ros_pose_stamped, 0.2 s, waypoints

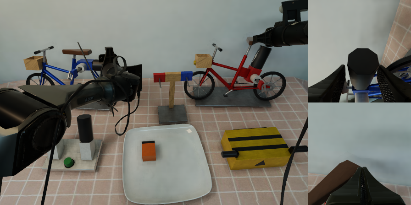R 622 -337 215, 85 10 -52, 13 -99 2, 0. L 568 186 153, 86 43 -29, -34 5 -94, 48. Camera 15 16 541, 70 1 -72, 0 -100 -2
right_pose: {position: {x: 0.6218, y: -0.3373, z: 0.2148}, orientation: {x: -0.871, y: -0.063, z: -0.487, w: 0.024}}
right_gripper: {position: 0.0000}
left_pose: {position: {x: 0.5678, y: 0.1858, z: 0.1527}, orientation: {x: -0.638, y: 0.486, z: -0.261, w: 0.537}}
left_gripper: {position: 0.0484}

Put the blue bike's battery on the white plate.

right_pose: {position: {x: 0.6266, y: -0.3290, z: 0.2091}, orientation: {x: -0.873, y: -0.079, z: -0.479, w: 0.039}}
left_pose: {position: {x: 0.5671, y: 0.1856, z: 0.1539}, orientation: {x: -0.640, y: 0.482, z: -0.264, w: 0.536}}
left_gripper: {position: 0.0479}
